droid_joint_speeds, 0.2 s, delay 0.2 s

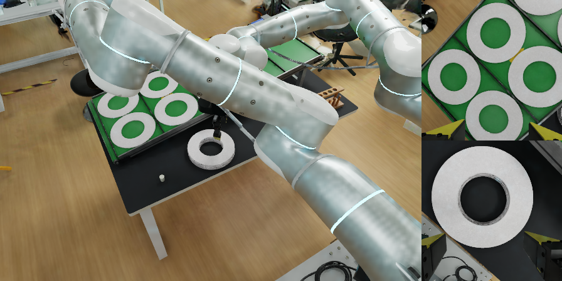R joints -104 22 4 106 -89 10 128, 561 170 143, 0 0 -100, 71 -70 0, 85. L joints 124 65 4 70 55 6 -47, 883 383 345, 0 -1 -100, -71 -71 1, 59. Camera -86 567 958, 57 -31 -76, -49 -87 -1

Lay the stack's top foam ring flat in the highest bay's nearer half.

[-0.63, -0.90, -0.03, -0.62, -0.09, 0.66, 0.31, 0.00, 0.00, 0.00, 0.00, 0.00, 0.00, 0.00, 0.00, 0.30]
